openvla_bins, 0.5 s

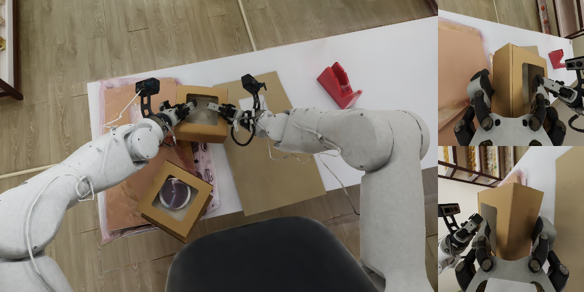R -5 -116 932, -76 -32 56, 54 17 83, 90. L -113 -126 905, 38 -52 76, 85 -13 -51, 82. Camera 999, 0 -30 -95

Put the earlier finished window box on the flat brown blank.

174 129 134 128 124 101 186 175 142 131 129 124 102 170
